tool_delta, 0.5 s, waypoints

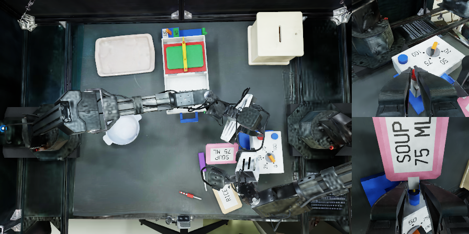R 189 766 -66, -1 88 48, -2 -48 88, 15. L 239 718 1, 82 35 -46, -48 -2 -87, 0. Camera 871, -2 100 7, 100 2 0

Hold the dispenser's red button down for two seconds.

R481500499500500500485 L500506505499499501500
